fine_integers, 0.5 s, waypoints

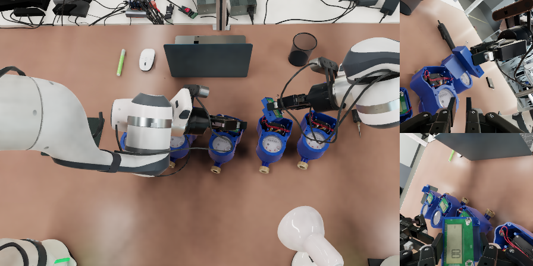R 440 -152 226, 14 77 -62, 39 -62 -68, 52. L 384 -53 223, 14 -92 -37, -52 -39 76, 17. Camera 10 8 957, 42 7 -90, 5 -100 -5
44022,-15243,22643,-22329,-3736,-3764,5229,38372,-5299,22263,19346,-4499,4947,1653

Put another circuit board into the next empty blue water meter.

43158,-21210,19685,-23468,-13873,-4939,1239,37429,-13375,16906,18077,-14164,8383,364
